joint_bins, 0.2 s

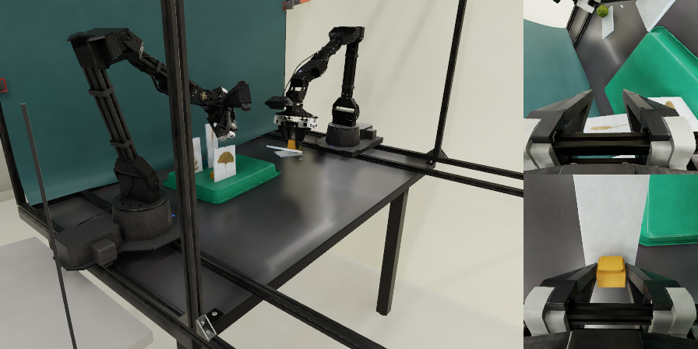R joints -2 -4 33 6 49 -2, -4 -118 115, -7 22 -97, 100 -4 -8, 31. L joints 12 -16 47 -4 0 67, 89 64 205, 19 -84 -52, -55 35 -76, 35. Camera -745 899 493, 61 -71 -36, -76 -65 0

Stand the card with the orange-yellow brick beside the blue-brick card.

125 121 132 131 120 121 0 115 149 129 168 94 128 149
